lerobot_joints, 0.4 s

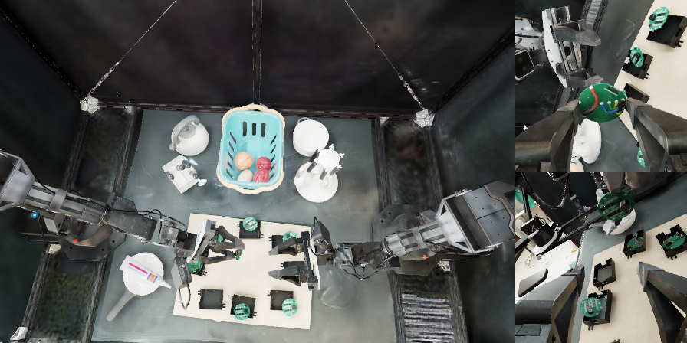R joints 21 4 62 17 -62 24, -95 -63 155, -11 99 -9, 86 4 -51, 50. L joints -10 -6 51 -1 -24 66, -72 27 177, -17 -92 -34, -38 38 -84, 43. Camera -149 -20 959, 34 1 -94, 4 -100 1
{"right_j1.pos": 21.3, "right_j2.pos": 4.2, "right_j3.pos": 62.2, "right_j4.pos": 17.3, "right_j5.pos": -61.7, "right_j6.pos": 24.5, "right_grip.pos": 79, "left_j1.pos": -10.1, "left_j2.pos": -5.7, "left_j3.pos": 51.0, "left_j4.pos": -1.1, "left_j5.pos": -24.1, "left_j6.pos": 66.1, "left_grip.pos": 68}

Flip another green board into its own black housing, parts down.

{"right_j1.pos": 22.0, "right_j2.pos": -1.5, "right_j3.pos": 57.9, "right_j4.pos": 10.7, "right_j5.pos": -37.1, "right_j6.pos": 36.3, "right_grip.pos": 77, "left_j1.pos": -14.2, "left_j2.pos": -7.5, "left_j3.pos": 44.3, "left_j4.pos": -4.1, "left_j5.pos": 0.9, "left_j6.pos": 60.6, "left_grip.pos": 50}
